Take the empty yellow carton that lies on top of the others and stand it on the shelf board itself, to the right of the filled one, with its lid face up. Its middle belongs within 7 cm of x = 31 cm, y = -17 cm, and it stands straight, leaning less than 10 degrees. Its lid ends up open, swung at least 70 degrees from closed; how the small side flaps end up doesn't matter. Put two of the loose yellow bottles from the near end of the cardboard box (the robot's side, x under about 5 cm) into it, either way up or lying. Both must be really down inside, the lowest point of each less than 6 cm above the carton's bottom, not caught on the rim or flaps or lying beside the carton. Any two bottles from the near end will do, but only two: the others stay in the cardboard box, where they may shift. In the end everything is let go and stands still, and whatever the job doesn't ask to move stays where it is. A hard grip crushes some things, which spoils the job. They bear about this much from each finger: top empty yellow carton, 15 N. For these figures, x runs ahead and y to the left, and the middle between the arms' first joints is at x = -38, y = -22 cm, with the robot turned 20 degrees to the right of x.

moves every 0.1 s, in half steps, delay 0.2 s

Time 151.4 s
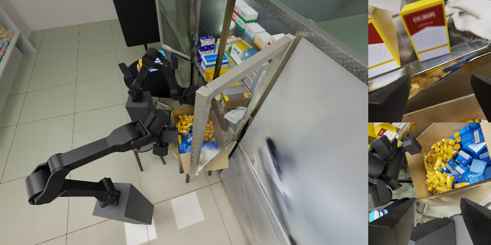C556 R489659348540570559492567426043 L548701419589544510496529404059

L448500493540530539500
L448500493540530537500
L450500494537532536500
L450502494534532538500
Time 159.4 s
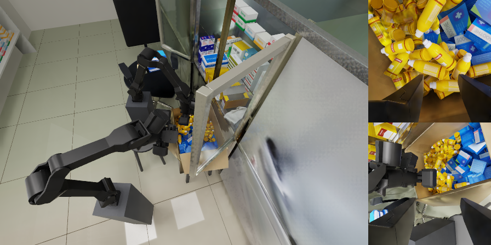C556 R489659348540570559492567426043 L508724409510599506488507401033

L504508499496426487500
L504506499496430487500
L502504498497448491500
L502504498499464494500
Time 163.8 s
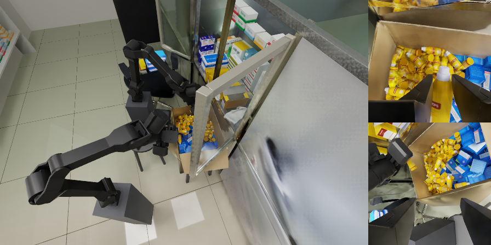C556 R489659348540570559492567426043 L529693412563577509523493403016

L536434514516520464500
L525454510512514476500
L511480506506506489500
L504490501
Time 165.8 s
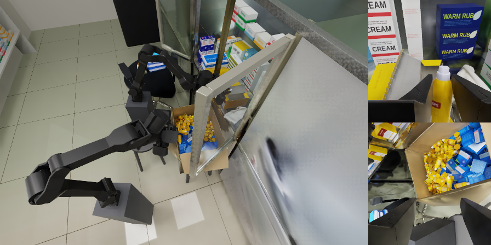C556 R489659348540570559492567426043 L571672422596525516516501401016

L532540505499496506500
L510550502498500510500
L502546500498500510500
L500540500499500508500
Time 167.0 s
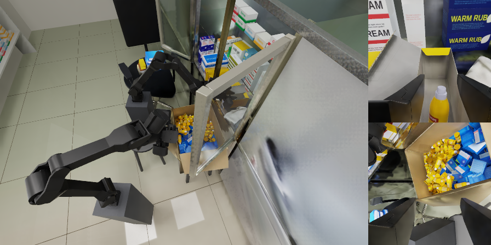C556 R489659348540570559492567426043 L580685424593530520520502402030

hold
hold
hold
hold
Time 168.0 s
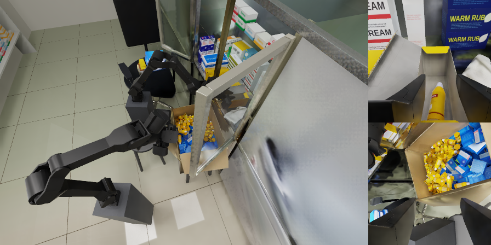C556 R489659348540570559492567426043 L574683423593531519519502402030

L395496474509518510500
L413510477521526520500
L436522483532532530500
L449528488538536537500
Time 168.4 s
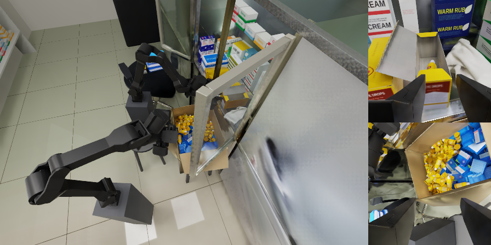C556 R489659348540570559492567426043 L555682418593536509507508401030

L452528486538536537500
L453526488537534536500
L453526490537534536500
L453524488537534536500
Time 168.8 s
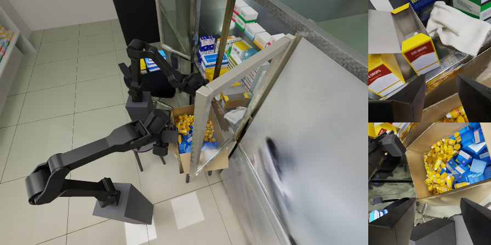C556 R489659348540570559492567426043 L545687416581558499477531408030

L453524488537536534500
L453526488538534537500
L451526488538534537500
L451530490535536536500
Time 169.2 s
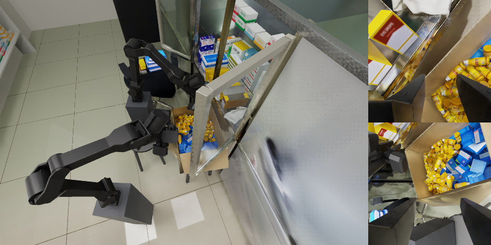C556 R489659348540570559492567426043 L535692413563577498446542427030

L453534492532538538500
L457538491528542539500
L459542489524544538500
L463546492516544539500
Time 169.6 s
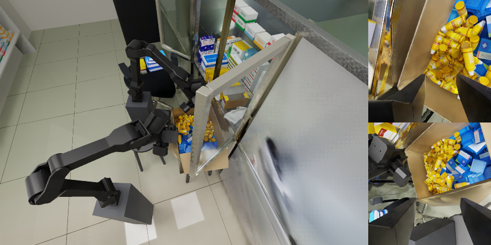C556 R489659348540570559492567426043 L526699411541591503419538454030

L466548494512544540500
L469550493509546542500
L469550491509546542500
L469548493510546540500
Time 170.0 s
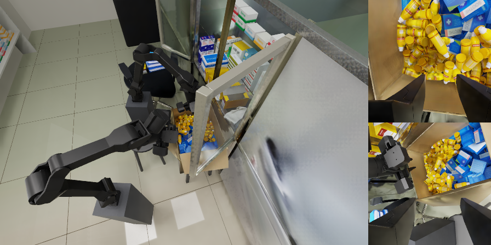C556 R489659348540570559492567426043 L519707410518598502403518481030

L468548495510546540500
L471546493510544540505
L472546495510542538505
L480534497506532527500
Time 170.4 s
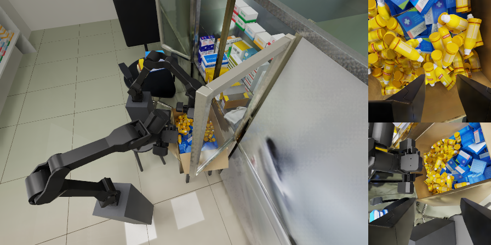C556 R489659348540570559492567426043 L512718409487599508402486517031

L486522498503522519500
L494510499503510509500
hold
hold
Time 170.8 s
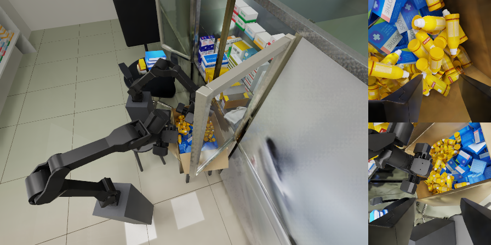C556 R489659348540570559492567426043 L509723408475596513409472531034

hold
hold
L497516504
L491534507498500500500
L484562512496500501500
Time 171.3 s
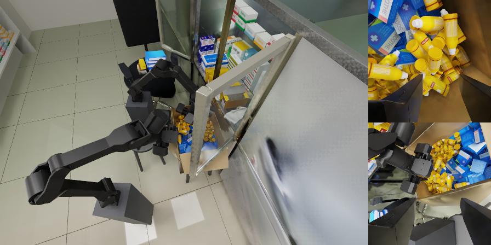C556 R489659348540570559492567426043 L508724408474596514410471532034

L481578515
L481572515498500502500
L486556510
L489542506
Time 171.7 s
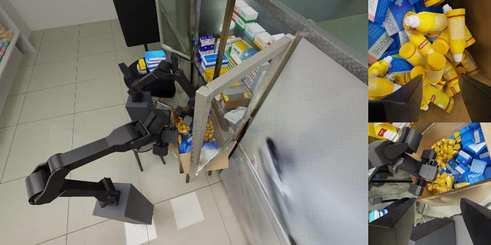C556 R489659348540570559492567426043 L505737411475596512409472532034

L489538504
L491524503
L496510501
L498504500498500502495
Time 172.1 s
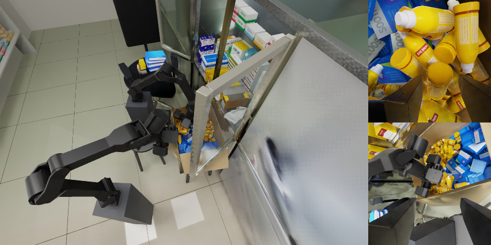C556 R489659348540570559492567426043 L504744412475596512409472532034

L498504500498500502495
L500502500500500500492
L500500500500500500492
L500500500500500500495
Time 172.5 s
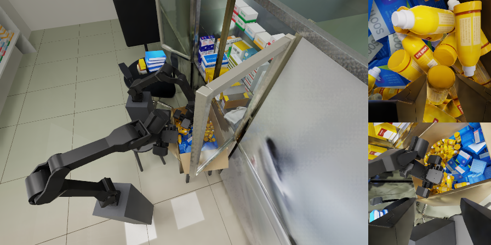C556 R489659348540570559492567426043 L503745412474596511410472532027

L500500500500500500492
L500500500500502500495
L500500500500500500495
L500500500500500500492
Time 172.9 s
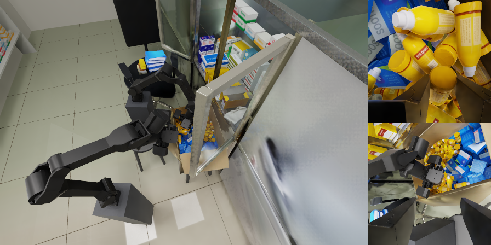C556 R489659348540570559492567426043 L503745412474596511410472532021

L499482494500500500495
L498466489500500500495
L499440480500498498495
L498424475500498498506
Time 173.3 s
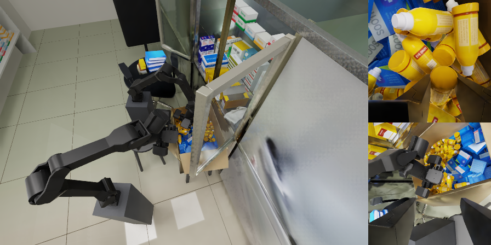C556 R489659348540570559492567426043 L503743411474596511410472533020

L507414481498482488500
L514414490496466477500
L522422500493452466500
L526428502492450462500
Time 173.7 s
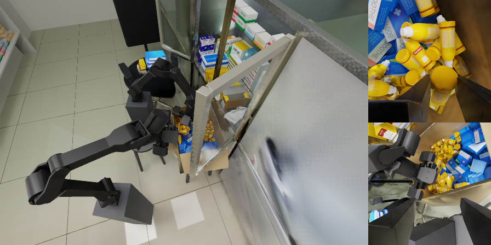C556 R489659348540570559492567426043 L504728408479597510406477526020

L528432505492448460500
L527432507494446463500
L527430507494446463500
L529432507492446462500
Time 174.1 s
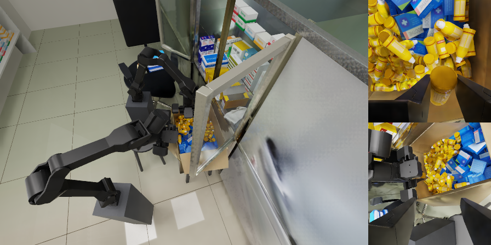C556 R489659348540570559492567426043 L509714408503600502400503491020

L531436507486448463500
L533440508482448465500
L535448508475450465500
L537454508471452467500
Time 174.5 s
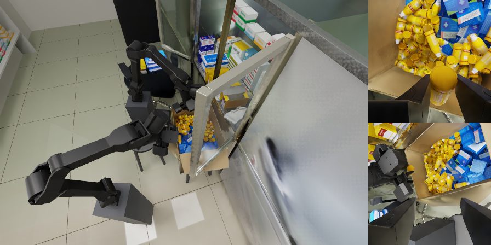C556 R489659348540570559492567426043 L515701409528596501414525455020

L539460509467454468500
L537462508465454468500
L535464508465454468500
L537462510465454468500
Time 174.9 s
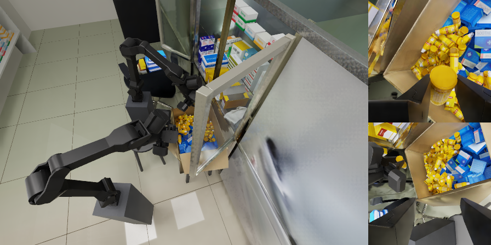C556 R489659348540570559492567426043 L524691411552585496445529422020

L537462510467456468500
L539460510465454466500
L537462510467456468500
L535462510468458470500
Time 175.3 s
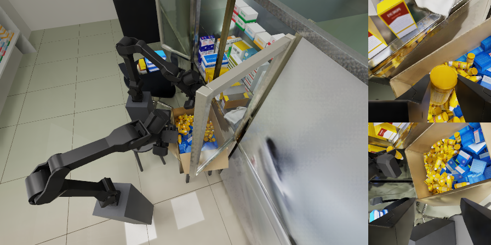C556 R489659348540570559492567426043 L530685413569572497475519405020

L525472506475470478500
L517480505485478483500
L508494501493490493500
L504498503
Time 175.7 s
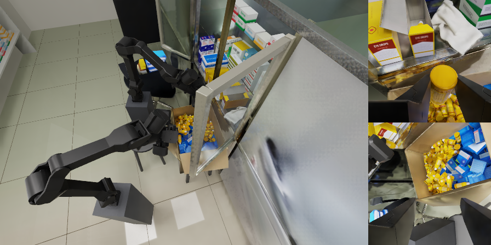C556 R489659348540570559492567426043 L537678414582557504504502400020

hold
hold
hold
hold
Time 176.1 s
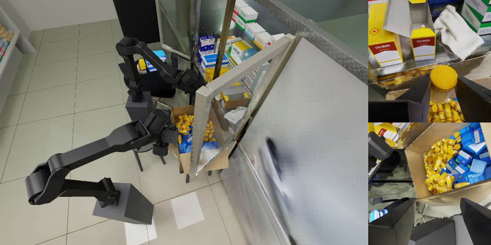C556 R489659348540570559492567426043 L537678415582557505506501400020

L512494504501498494500
L525490508500496486500
L550480514503494472500
L568472519504490462500
L581470524505488460500
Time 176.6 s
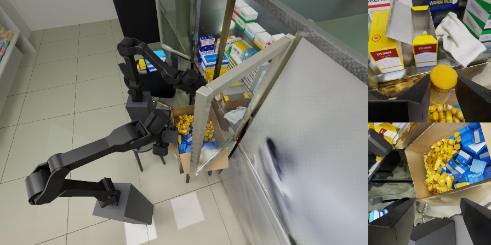C556 R489659348540570559492567426043 L543676416587549507508501400020

L586472522504488462500
L587482523503490472500
L584492520501492484500
L582500518501494492500
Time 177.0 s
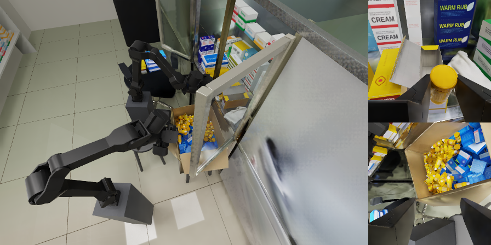C556 R489659348540570559492567426043 L560671421596525516516501401020

L581504515501496494500
L561522510500498500500
L541536509499498506500
L526546504498498510500
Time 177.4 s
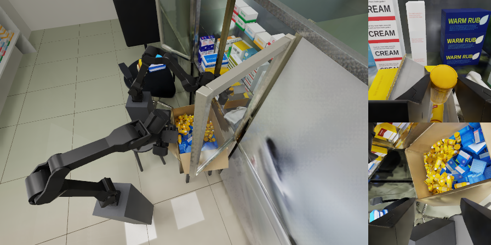C556 R489659348540570559492567426043 L575673424596521519519501402020

L520542503498500510500
L516536503496500510500
L514530502499500508500
L508514501
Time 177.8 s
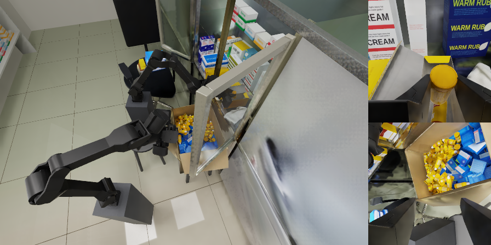C556 R489659348540570559492567426043 L579682425594529520520502402020

hold
L500500500498500500514
L500500500498500500512
L500500500500500500507
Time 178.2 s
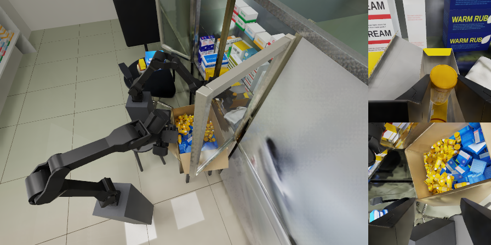C556 R489659348540570559492567426043 L580685425593530520520501402023

hold
hold
hold
hold
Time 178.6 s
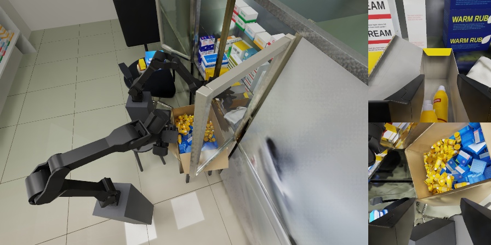C556 R489659348540570559492567426043 L580685425593530520520501402032

hold
L488492498
L478486496
L453482488499502506500
L436480485498504510500
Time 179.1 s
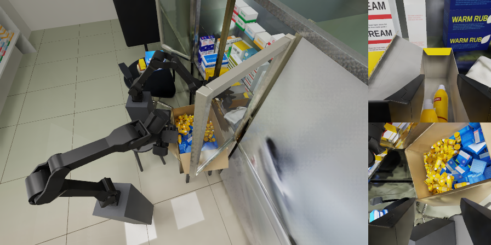C556 R489659348540570559492567426043 L578684425593531519520501402032

L418482480497506516500
L409480477497508518500
L411482477497508518500
L416484478497506516500
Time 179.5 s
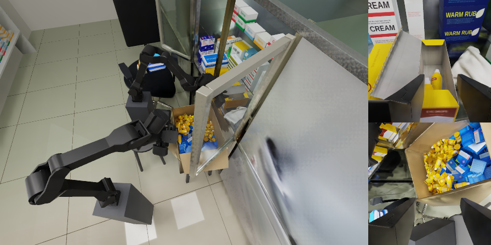C556 R489659348540570559492567426043 L562679421591539516516502401032

L439488486498504512500
L459492491499502508500
L482494497
L492500497
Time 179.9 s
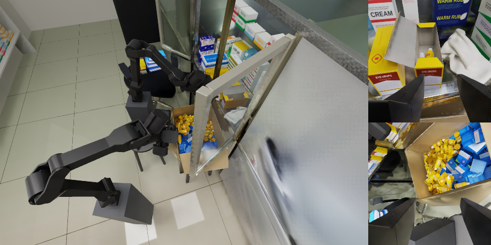C556 R489659348540570559492567426043 L550676418587547512513501401032

hold
hold
hold
hold
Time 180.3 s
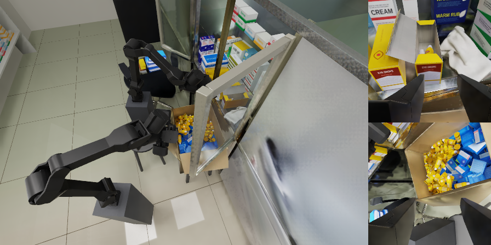C556 R489659348540570559492567426043 L549676417587548511512501401032

hold
hold
hold
hold
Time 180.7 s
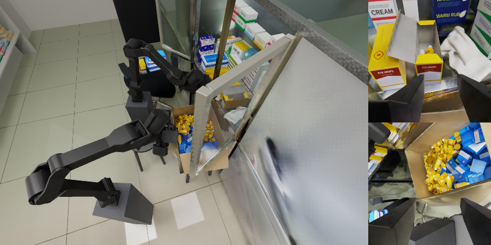C556 R489659348540570559492567426043 L549675417587548511512501401032

hold
hold
hold
hold
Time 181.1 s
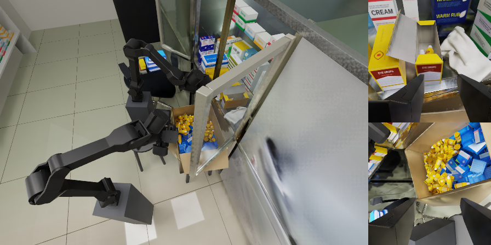C556 R489659348540570559492567426043 L549675417587548511512501401032

hold
hold
hold
hold
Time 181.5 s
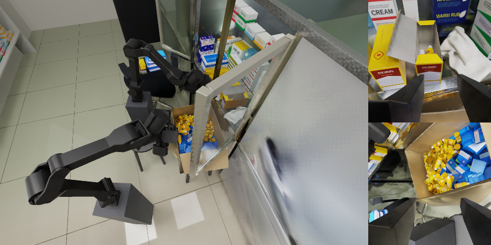C556 R489659348540570559492567426043 L549675417587548511512501401032

done
